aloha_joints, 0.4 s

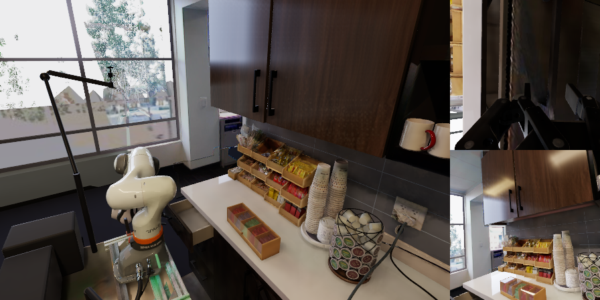R joints 79 79 14 -84 -85 98 64, 197 510 -96, 90 -18 -39, -41 -6 -91, 49. Camera -129 -869 929, 46 81 -36, 87 -50 0
[1.381, 1.381, 0.252, -1.457, -1.483, 1.703, 1.124, 0.56]

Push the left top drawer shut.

[1.340, 1.432, 0.220, -1.400, -1.521, 1.758, 1.129, 0.55]
